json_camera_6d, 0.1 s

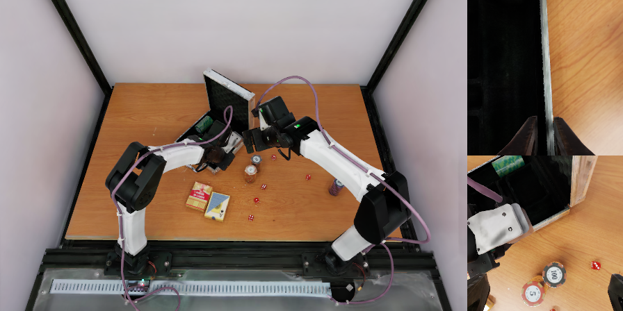R 80 -57 917, -31 -2 95, 92 -28 29, 89. L -28 6 1071, 29 10 95, 75 59 -30, 12. Camera 952, -1 -52 -85
{"right": {"position": [0.080, -0.057, 0.917], "rotation": [-0.259, -0.960, -0.103, 0.916, -0.278, 0.289], "gripper": 0.089}, "left": {"position": [-0.028, 0.006, 1.071], "rotation": [0.593, -0.799, -0.096, 0.749, 0.592, -0.297], "gripper": 0.012}}

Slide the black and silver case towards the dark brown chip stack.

{"right": {"position": [0.080, -0.057, 0.917], "rotation": [-0.259, -0.960, -0.104, 0.916, -0.278, 0.289], "gripper": 0.089}, "left": {"position": [-0.005, 0.020, 1.065], "rotation": [0.654, -0.747, -0.117, 0.664, 0.641, -0.385], "gripper": 0.000}}
